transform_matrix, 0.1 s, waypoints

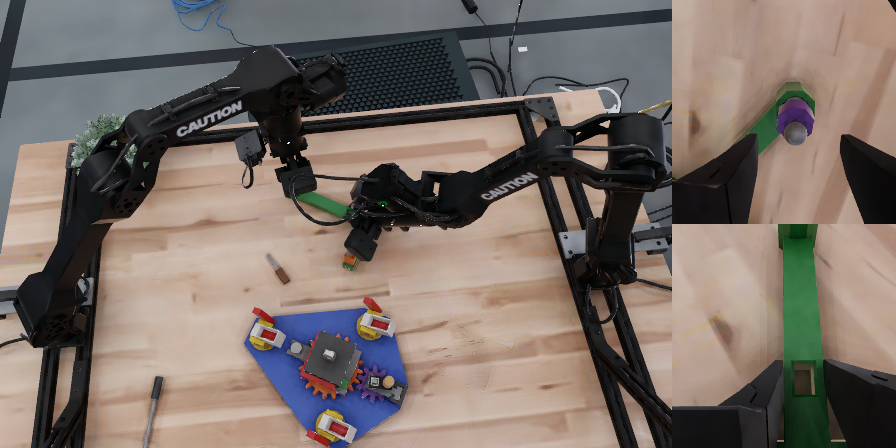R 163 -51 21, 38 60 -71, 85 -53 0, 22. L 227 52 98, 1 1 -100, 98 20 1, 41. Camera -247 8 884, 41 -3 -91, -10 -99 -2
right matrix: 0.370 0.850 0.376 0.163 0.602 -0.527 0.600 -0.051 0.708 0.005 -0.706 0.021; gripper: 0.022
left matrix: -0.197 0.980 0.007 0.227 0.980 0.197 0.015 0.052 0.013 0.009 -1.000 0.098; gripper: 0.041

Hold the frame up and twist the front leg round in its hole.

right matrix: 0.373 0.846 0.381 0.162 0.610 -0.533 0.586 -0.053 0.699 0.014 -0.715 0.019; gripper: 0.011
left matrix: -0.120 0.993 0.018 0.226 0.992 0.119 0.049 0.049 0.046 0.023 -0.999 0.080; gripper: 0.042
